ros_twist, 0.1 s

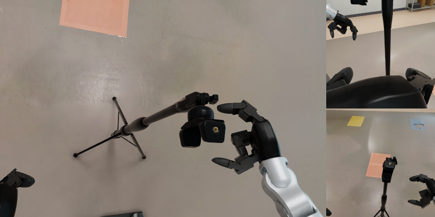R 339 -104 763, 21 91 -36, 97 -24 -6, 94, tips -21 26 119, -23 134 117, -46 42 50. L 220 238 667, -16 -71 -69, 87 23 -43, 94, tips 27 28 117, 29 139 119, 51 44 51. Camera 310 190 1270, 15 -33 -93, -7 -94 32

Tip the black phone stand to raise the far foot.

right_twist: {linear: {x: 0.050, y: 0.112, z: 0.116}, angular: {x: 0.57, y: -0.23, z: -0.41}}
right_gripper: {position: 0.094}
right_thumb: {thumb_x: 0.000, thumb_y: 0.000, thumb_z: 0.000}
right_index: {index_x: 0.000, index_y: 0.000, index_z: 0.000}
right_middle: {middle_x: 0.000, middle_y: 0.000, middle_z: 0.000}
left_twist: {linear: {x: 0.000, y: 0.000, z: 0.000}, angular: {x: 0.00, y: 0.00, z: 0.00}}
left_gripper: {position: 0.094}
left_thumb: {thumb_x: 0.000, thumb_y: 0.000, thumb_z: 0.000}
left_index: {index_x: 0.000, index_y: 0.000, index_z: 0.000}
left_middle: {middle_x: 0.000, middle_y: 0.000, middle_z: 0.000}
